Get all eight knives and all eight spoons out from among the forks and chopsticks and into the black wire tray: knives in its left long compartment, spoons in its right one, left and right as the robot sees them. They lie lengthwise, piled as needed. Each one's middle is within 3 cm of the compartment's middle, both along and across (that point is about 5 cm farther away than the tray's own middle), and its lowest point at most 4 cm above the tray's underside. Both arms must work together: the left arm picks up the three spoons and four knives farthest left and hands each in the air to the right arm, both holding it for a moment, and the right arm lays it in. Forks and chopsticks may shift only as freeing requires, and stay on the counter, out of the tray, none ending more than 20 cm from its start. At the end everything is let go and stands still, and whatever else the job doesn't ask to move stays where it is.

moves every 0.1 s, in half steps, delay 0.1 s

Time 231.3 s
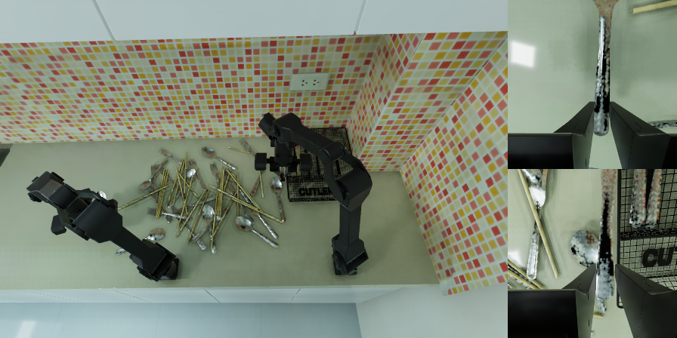C558 R520710377502600497600498495014 L364715331505599490596498529011

R586526562509490494490 L535498514500520498490
R553542540507494495490 L572492530500542500490
R530554521 L600488542502560500490
R509554507 L620486548502572498490
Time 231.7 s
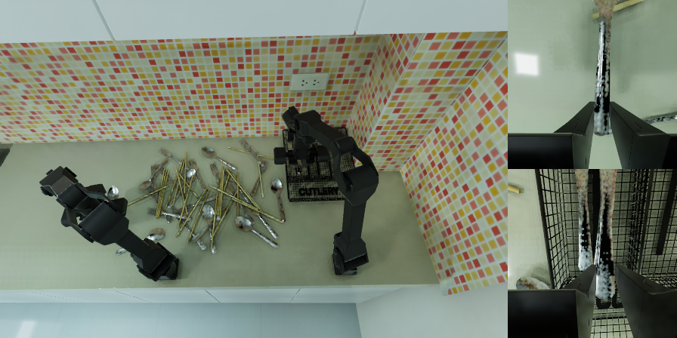C558 R535715387505600503600495500014 L371714334503599490599498516011

R504548501 L622486550502576500490
R500534500 L626486551502578500490
R498524498 L627486553502578500490
R498510500500498500514 L627486553502578498490
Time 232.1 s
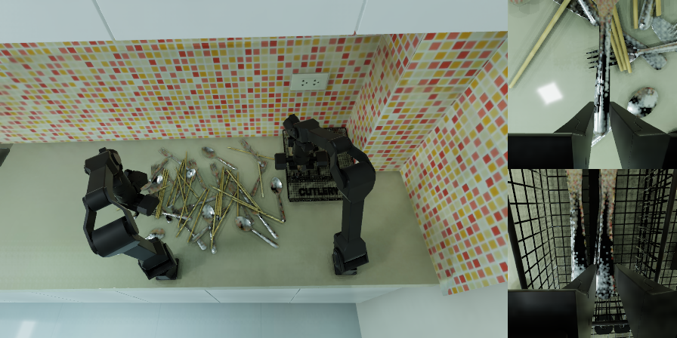C558 R536724388506600503600494500014 L398711345499600491591497458011

R500502500500498500511 L625486552504576497490
R500490500500500500510 L625488554504574499490
R500478500500500500495 L625490552502572500490
R491452495502498502500 L627490553500574500490
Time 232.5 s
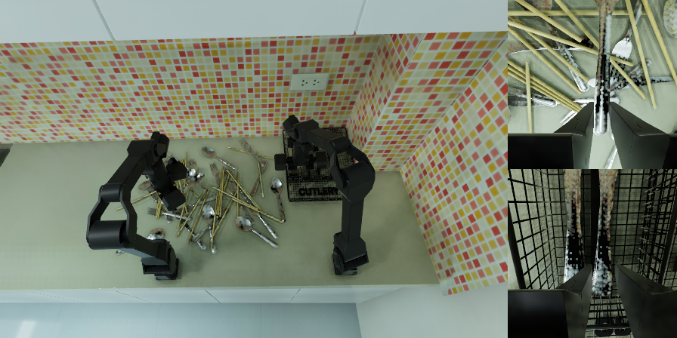C558 R536724388506600503600494501023 L423709356496600493557497418011

R484432491505496503500 L625492554500576500490
R467430471516478511500 L627494553502580502490
R453440453526462520500 L627496553502580502490
R442458435540444530500 L627494553502580500490
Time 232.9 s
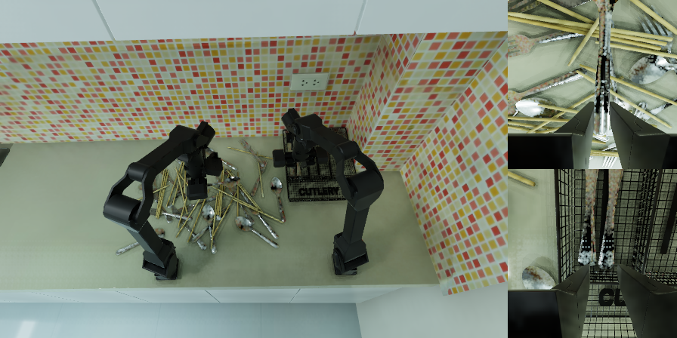C558 R531712384500599510599499510025 L448708366493600496506497400011

R437466430548438534500 L627494553500580500490
R438472425554434533531 L620494550500574502490
R437470426558436531531 L616494549500568502490
R440476435555444527519 L585496536500548500490
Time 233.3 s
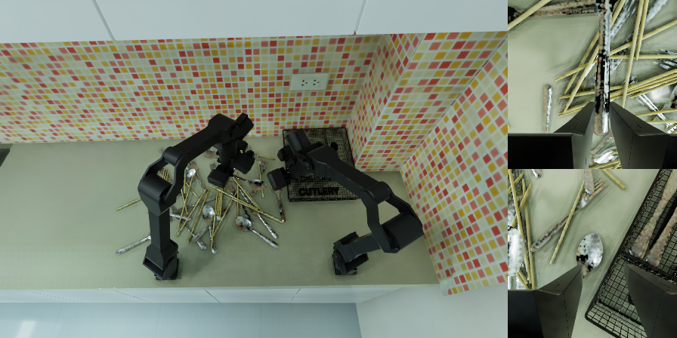C558 R519705370467588535585510552047 L473708377493600500454497411011

R442482443553450523500 L557496525502530500490
R455494465535468516500 L524498510500512500490
R469504483520482509500 L509498505
R487504496507492503500
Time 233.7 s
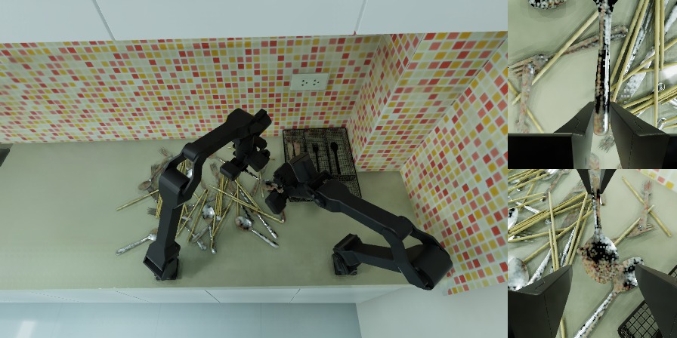C558 R509702361444569546564501577056 L483708381493600501438497421011

R496500499
hold
hold
hold
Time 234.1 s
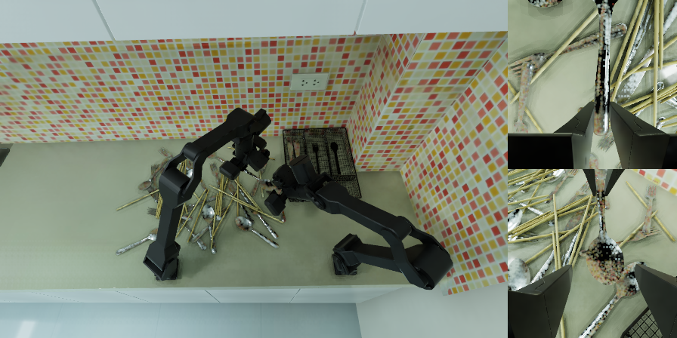C558 R508703360442567546562501578056 L482708381493600501439496421011

R497504505
R493508507
R486516513500498500500
R483522517500496500500
R481522519
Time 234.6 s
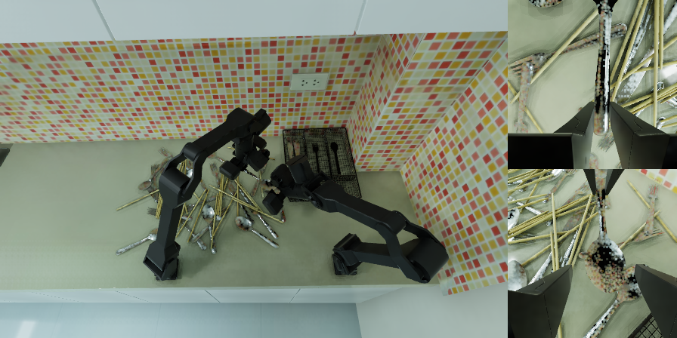C558 R506705362442567545562501579056 L482708381493600501439496421011

R481520518
R488514512
R491510508
R496504503500500500460
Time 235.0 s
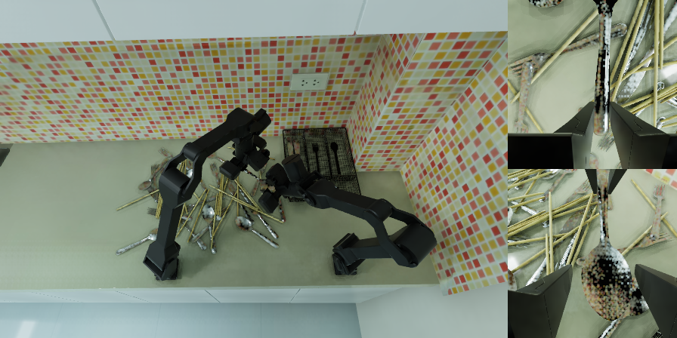C558 R503709365441567545560500580056 L482708381493600501439496421011

R498502500500500500460
R500500500500500500460
R500500500500500500463
R500500502500500500464
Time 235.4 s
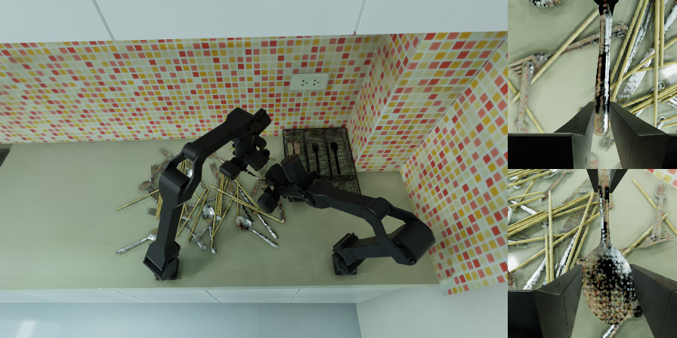C558 R503709365441567545560500580037 L482708382493600501439496421011

R500500500500500500464
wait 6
L498502500500500500518
L498500500500500500518
L500500498500500500516
hold
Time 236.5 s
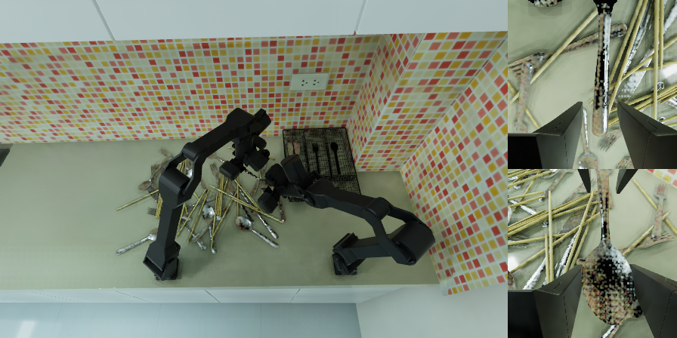C558 R503709365441567544560500580037 L482708381493600501439496421030

hold
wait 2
L496490503
L493480505
R519498507497506496490 L485472494502486500500
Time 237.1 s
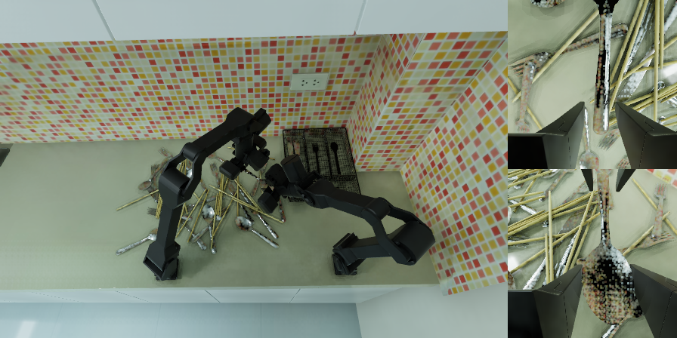C558 R503709365441567544560500580037 L482706382493600502439497421028

R537496512497512494490 L479468483502472500500
R575494524496528489490 L472486456502444498500
R605492531495538485490 L469504436503422495500
R626490535495544481490 L468518422503408493500
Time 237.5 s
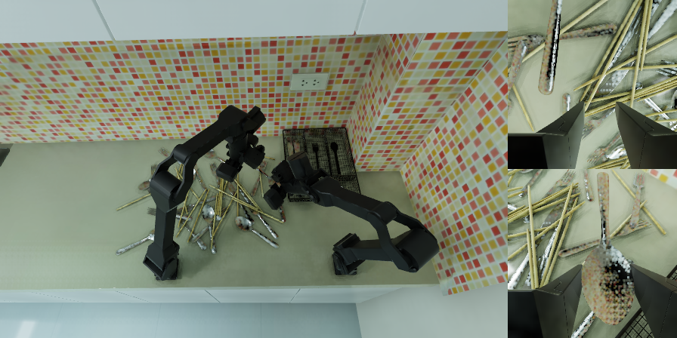C558 R513708368451572550570498571037 L477702376493600501462498408028

R628490537495546481490 L468518420505404493500
R630490539495548481490 L468520418503404493500
R632490536492548479490 L468520418503404495500
R630488537492546479490 L468520420503408495508
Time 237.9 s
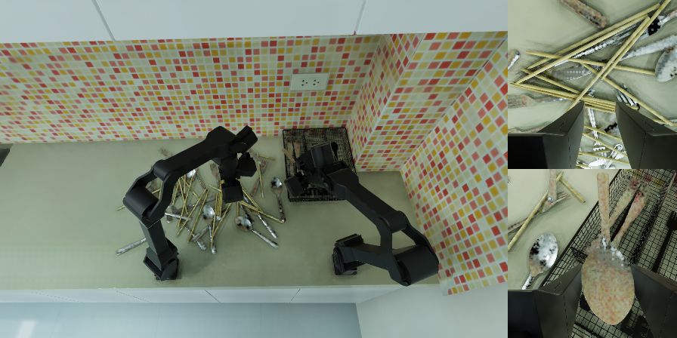C558 R535707375475578558587491549037 L472705362494600501519502402028

R632490536492546479490 L468520420503410495508
R626490535493544481490 L468520420503408493500
R619488532495542481490 L468518420501406494500
R585492524496530487490 L468520418501404496500
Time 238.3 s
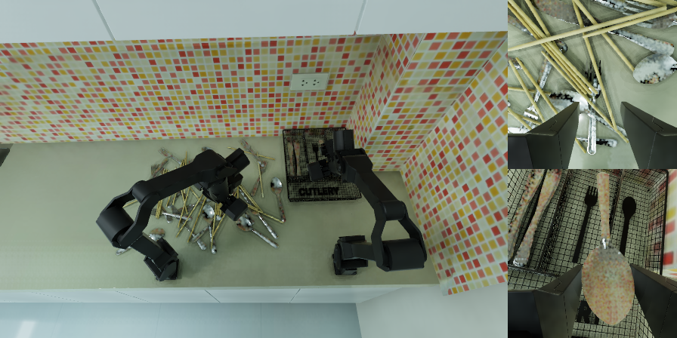C558 R564704383508583556596479517037 L465709344495600501579505439036

R555496515497520492490 L468520420501402496500
R523500506497508496490 L469518424501408496500
R506500501 L469518428501414494500
L479514447501442496500
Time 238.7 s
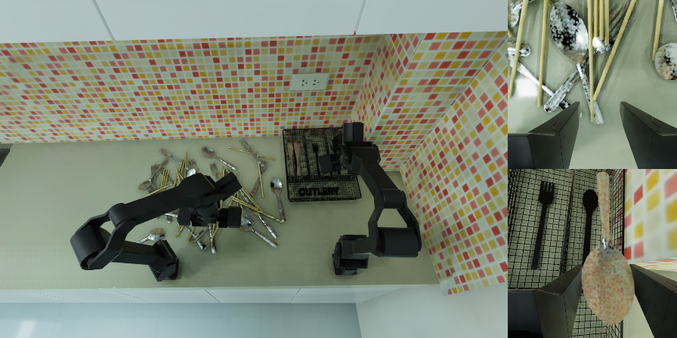C558 R574703386520583552596473506037 L459712328496600501600504501036

L486510464500466498500
L495502485500486500500
L497500494
hold
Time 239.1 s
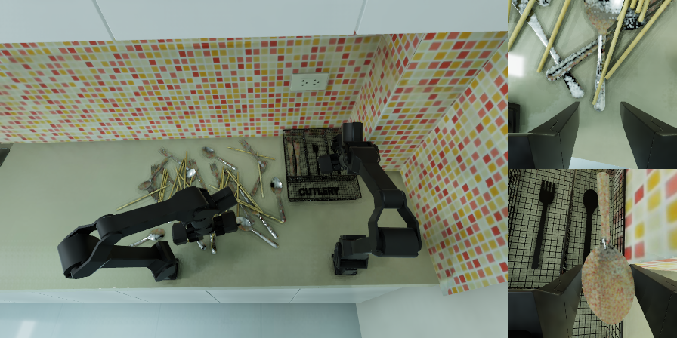C558 R574703386520583552596473506037 L456713322497600501597503523036

hold
hold
R503508504501500506490 L496512501487512498494
R503518504502502512490 L492524499475522496494
R504536510504504524490 L487538498467530496487
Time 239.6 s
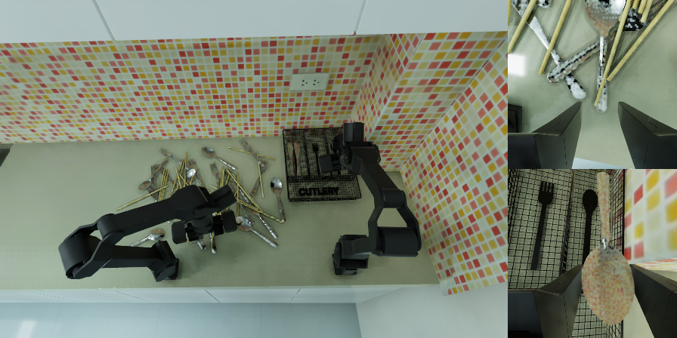C558 R574704386518583553597475506037 L456714322497600496598504519029

R504550513506504534490 L487546496464532494487
R504554513505504532490 L493542497477518496487
R502550512504504524490 L498538498492506499496
R501542508500502512490 L500528500498500500492
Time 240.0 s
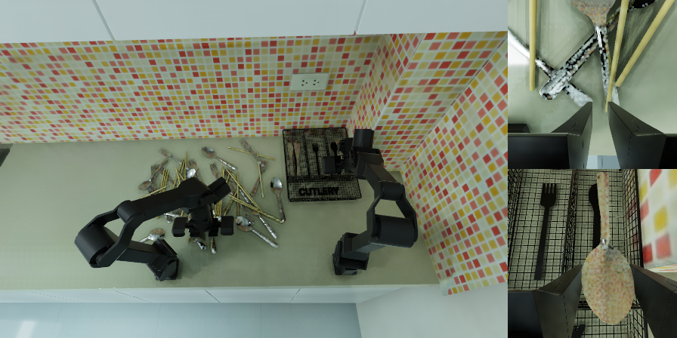C558 R575713388504583555600495502037 L454722321499597477600501502007

R501536506 L500520500
R499526504 L511510502500500500505
R500518502 L519504505500500502505
R500508500500500500514 L528496507500500500505
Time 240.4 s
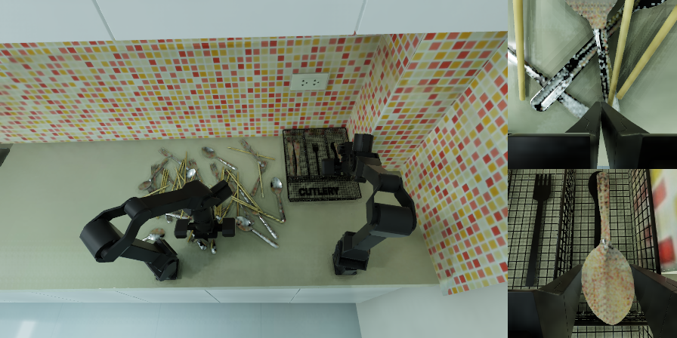C558 R575720390501583555600499501037 L455726322499597477600502502000

R500504498500500500509 L532494511500500500505
R499488492500500500509 L515476507500494500535
R498480486 L498462502500490500535
R480462469500498500500 L479458506500474500522
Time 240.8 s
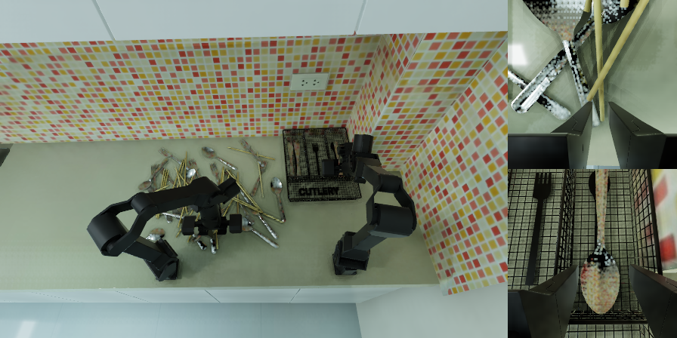C558 R575719389501583555600499501045 L459723324499597477600502504024

R466450453500494500500 L471462511500458500500
R429460464496484499500 L481478509500470500500
R401474480491476497500 L494494501500490500500
R378484501491468495500
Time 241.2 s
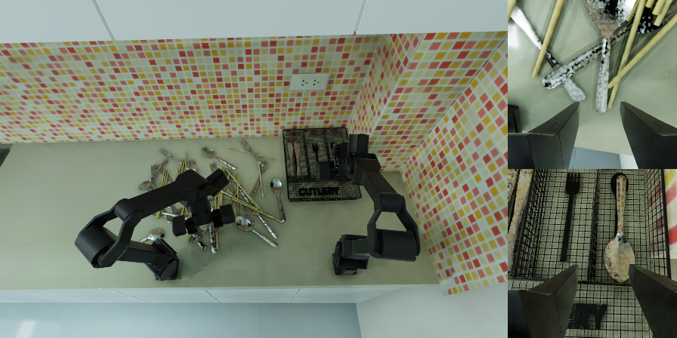C558 R565711382497585553600498509045 L455717325503597477597503524036

R372486512491466493500
R367490517489464494500
R367492517487464496500
R367494517487464496491
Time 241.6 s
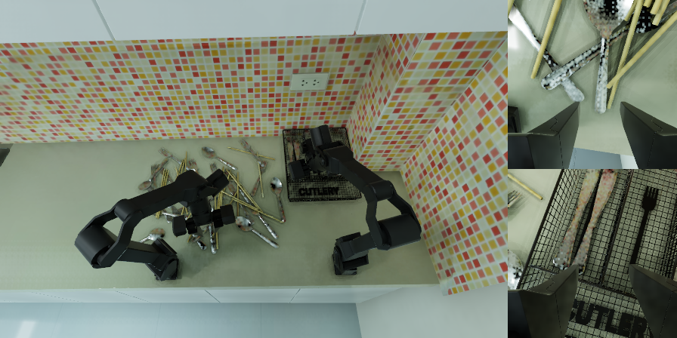C558 R539709384489588545594495533045 L455717325503597477597502523036

R367496517489462494491
R367502517489462494500
R367508517489464496500
R367510515489462496500
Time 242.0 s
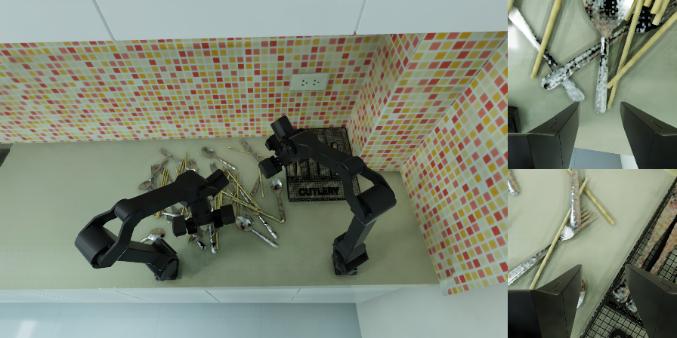C558 R513709388482592534583496556037 L455717325503597477597502523036

R367508515489462496500
R373508516489464496500
R379508515489466496500
R411506511491476497500
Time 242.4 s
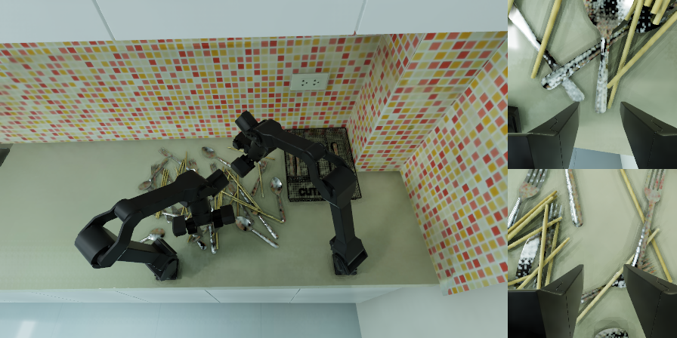C558 R487711391478595521566499575035 L455717325503597477597502523036

R442504508496486499500
R474504502498494498500
R492502501
hold
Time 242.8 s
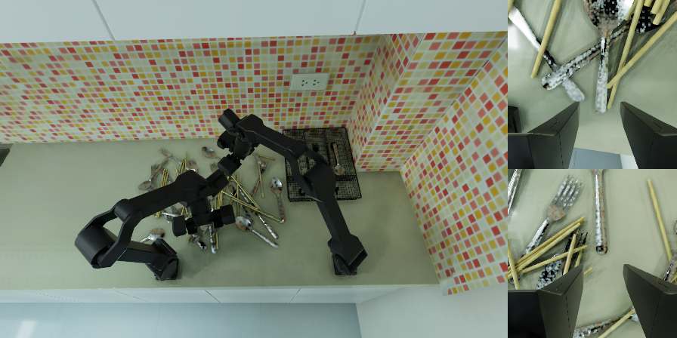C558 R476712392477596516559501581035 L455717325503597477597502523036

hold
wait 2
L500502502500500500494
L501506508500500500494
R491508506500498500494 L500514514502502500487
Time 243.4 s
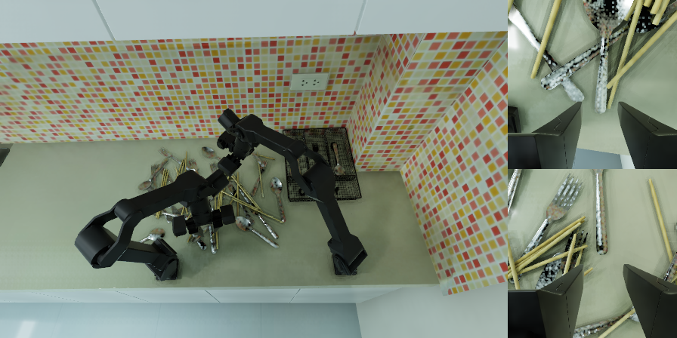C558 R477712392477596516559501581035 L455717325503597477597502523030

R484516511502496502494 L499522516502502500489
R477532520502496502491 L499526518502502500493
R472544525502494502500 L499528520502500500505
R479546518 L499526516
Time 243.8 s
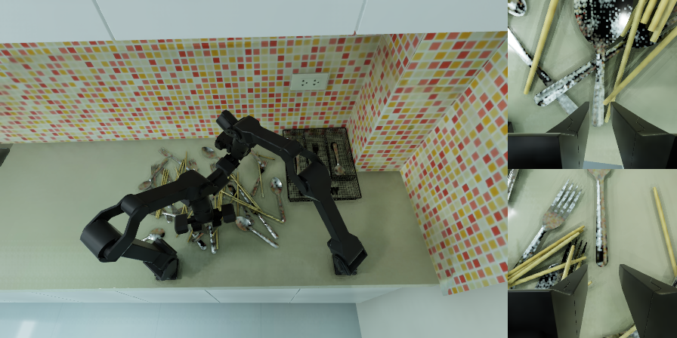C558 R473717395476596516557500582023 L456721328504598478597501523018

R491544508500498502505 L498524511
R496538503 L499520504
R500532500 L498520502
R500520500 L498514500
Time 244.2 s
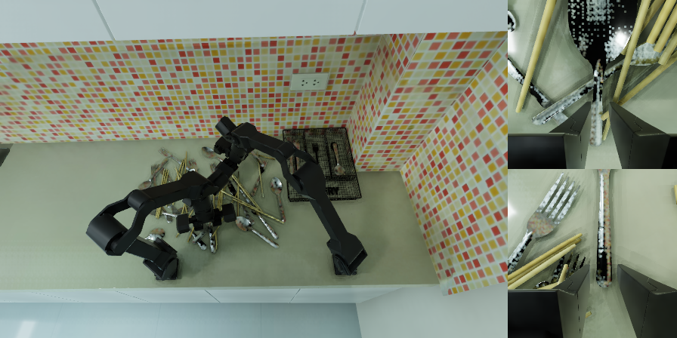C558 R471726397475595516555501583024 L456726330505598479597500523016

R500514500 L498512498
R502506500500500498494 L495510497498502500494
R502504500500500498494 L495508497498502502494
R502504498500500498488 L496506499498500502491
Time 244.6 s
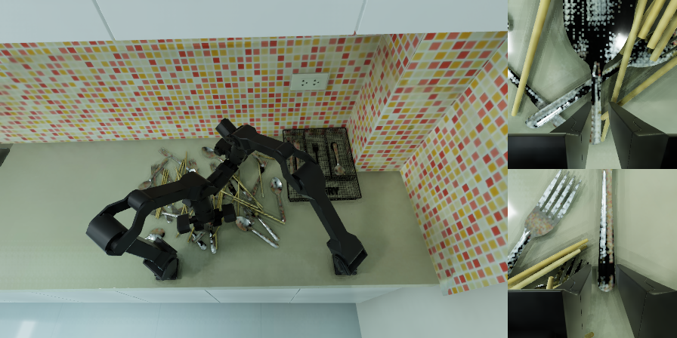C558 R471727396474595516555501584018 L456726330506597478597499523010

R502502500500502500490 L494506501501504504495
R500502500500502500491 L496502499500502502495
R502504502500500500493 L496504501
R502502502500500500495 L496504499
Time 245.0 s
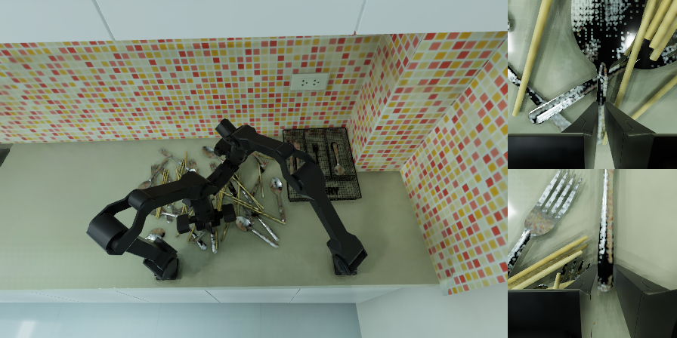C558 R471727396474595516555501584012 L456726330506597478597499522004

R502502500500500498495 L498504498
L498504498
L496504499
L496504499
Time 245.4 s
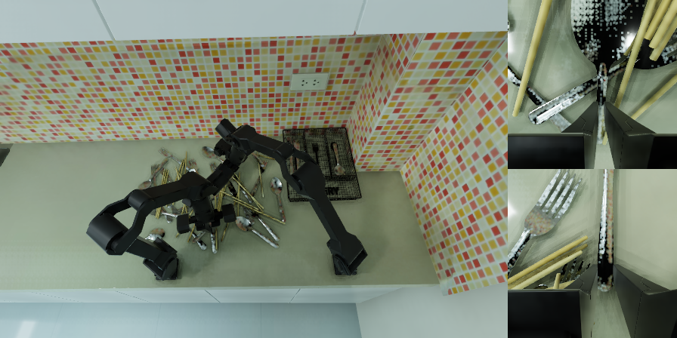C558 R471727396475595516555501584012 L456726330506597478598499522004

L498504498
L496504499
L498504498
L498504498
L496504499
L496504499
L498504498
L497504496
L498504498
L496504499
L496504499498500502521
L496504499498500502521
L498504498500500502518
hold
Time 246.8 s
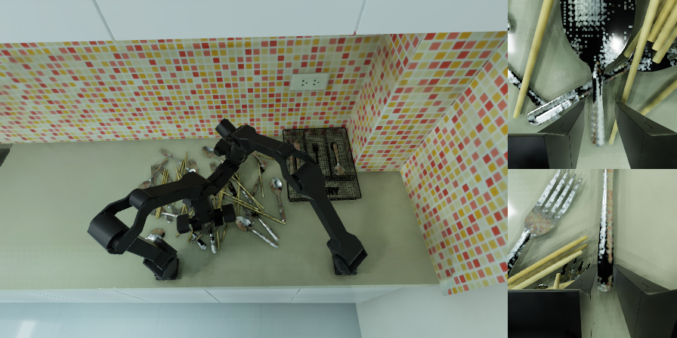C558 R471727396475595516555501584012 L455727330504598478598500522026

hold
hold
hold
L500498500500500500494
L500496500500500500494
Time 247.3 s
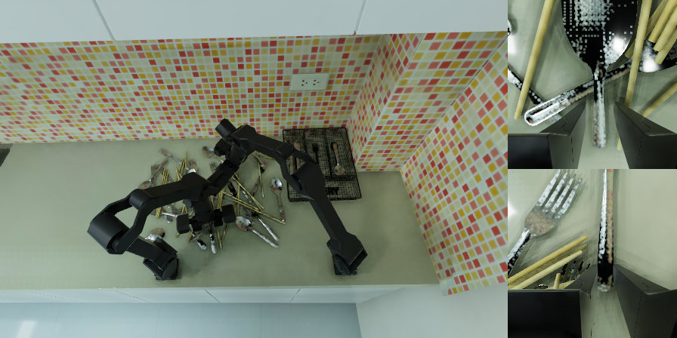C558 R471727396475595516555501584012 L455727330504598479598501522023

L500498500
L500504500
L500504500500500500489
L500500500500500500494
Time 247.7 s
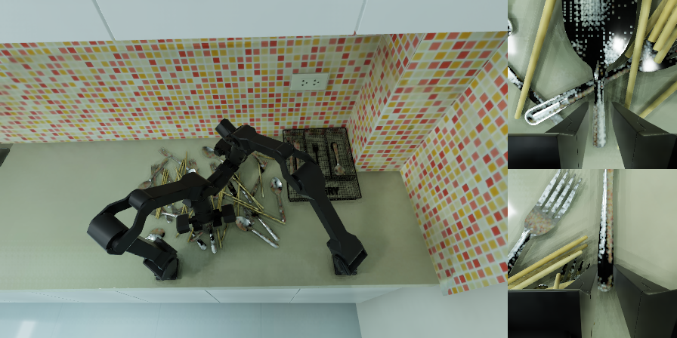C558 R471727396475595516555501584012 L455727330504598479598501522014

L500500500500500500494
L500500500500500500495
L500500500500500500494
L500500500500500500495
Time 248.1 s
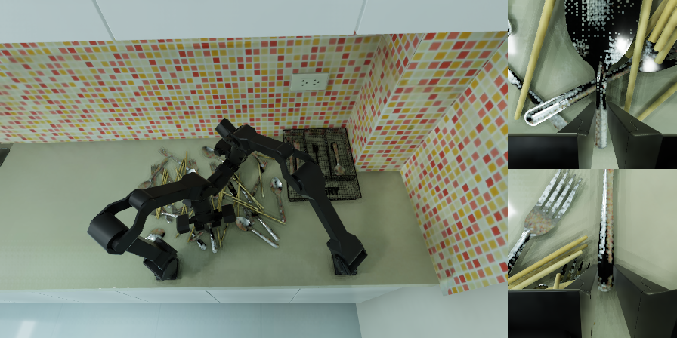C558 R471727396475595516555501584012 L455727330504598479598501522008

L500500500500500500495
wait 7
R500494500
R500490500
R504474499
R508456501498500500490
R522436496498500500490
R535426494500502498490
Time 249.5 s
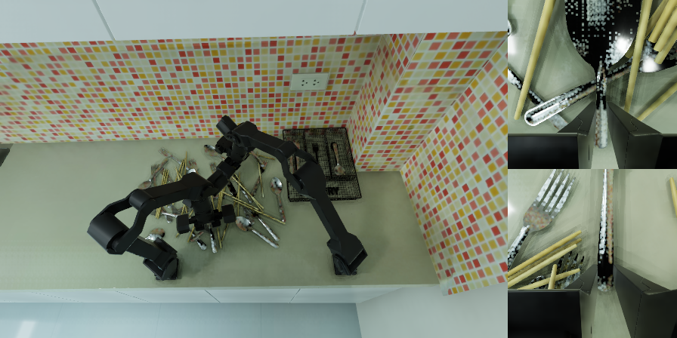C558 R473723397477596515556501583012 L455727330504598479598501522008

R565436491501510494490
R586450491500516490490
R608466494500526486490
R621472495501532484490
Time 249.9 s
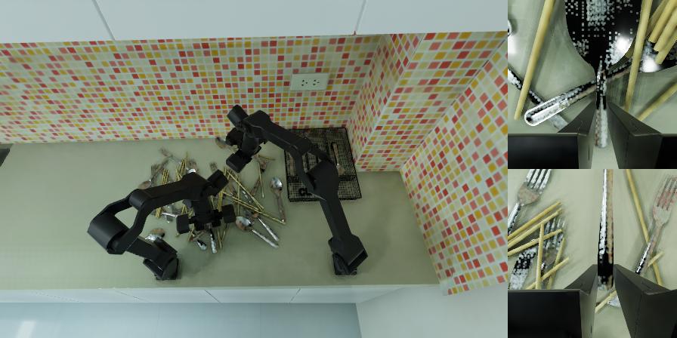C558 R488712396484597516562498578012 L455727330504598479598501522008

R625478495501534482490
R627478494501534482490
R625480493501532482490
R625480495501532482490
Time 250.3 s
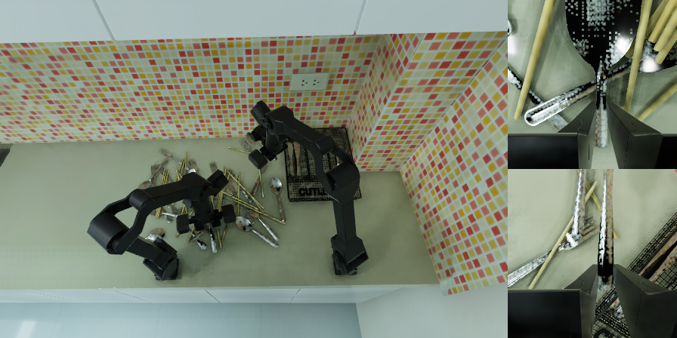C558 R513708395501598518578488562012 L455727330504598479598501522008

R627482494503534481490
R625484495503534481490
R625486493503534479490
R625484495503534479490
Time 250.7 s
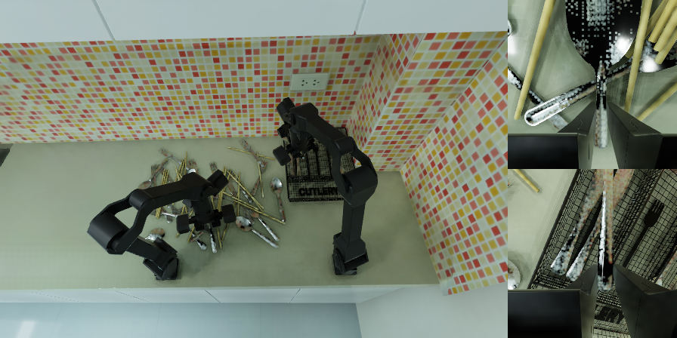C558 R536705394517597517586477545012 L455727330504598479598501522008

R623488495505534481490
R621490495505532483490
R595508496504524487490
R571524500502516489490
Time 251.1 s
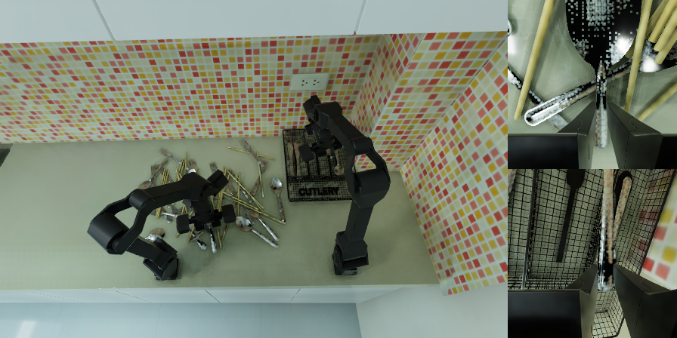C558 R564704393535593512590463521012 L455727330504598479598501522008

R537544502501506496490
R519554505
R507552505
R503542504
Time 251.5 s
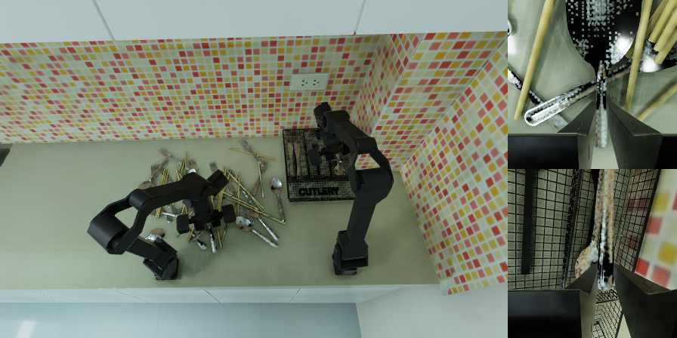C558 R571712394540591512590459516012 L455727330504598479598501522008

R500500500500500500490
R500500500
R501476504
R499476504
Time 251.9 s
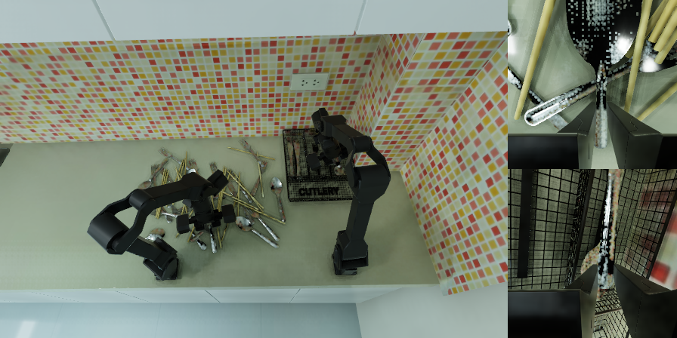C558 R571716393540591508589459518011 L455727330504598479598501522008

R497488505
R498486502
R496478503
R498482502
